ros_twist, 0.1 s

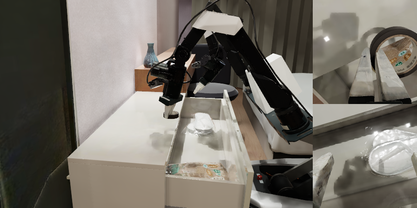R 259 -196 348, 56 -17 -81, -32 -95 -2, 100. L 395 282 357, 22 -12 -97, -50 -87 -1, 8. Camera 321 1316 699, 11 -95 -28, -99 -11 -1

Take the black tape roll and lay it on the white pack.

right_twist: {linear: {x: 0.031, y: 0.044, z: 0.047}, angular: {x: -0.10, y: -0.17, z: 0.67}}
right_gripper: {position: 0.101}
left_twist: {linear: {x: -0.021, y: -0.145, z: 0.006}, angular: {x: 0.00, y: 0.02, z: -0.25}}
left_gripper: {position: 0.000}
